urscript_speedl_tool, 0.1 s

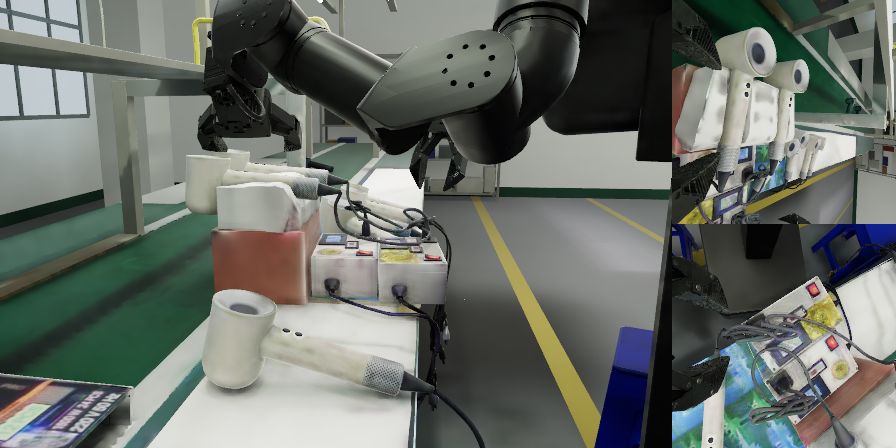R 200 169 1151, -23 93 -28, -79 -1 62, 55. L -132 80 938, 1 52 86, 100 0 -1, 95. Camera 339, 0 21 98, 100 1 0

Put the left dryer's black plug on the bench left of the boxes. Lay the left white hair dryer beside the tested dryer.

speedl(in_tool([0.006, 0.009, 0.019, -0.05, -0.01, -0.01]), a=5) # right
rq_move(109) # right
speedl(in_tool([0.044, -0.233, 0.048, 0.04, 0.03, -0.03]), a=5) # left
rq_move(0) # left
